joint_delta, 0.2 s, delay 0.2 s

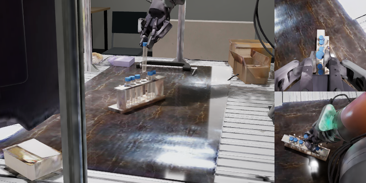R joints -35 17 15 -105 36 59 -103, 516 -14 216, 27 50 -83, 89 -46 1, 18. Camera 248 1313 434, 21 -94 -28, -98 -22 0

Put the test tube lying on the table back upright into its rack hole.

R500510500492505485488482
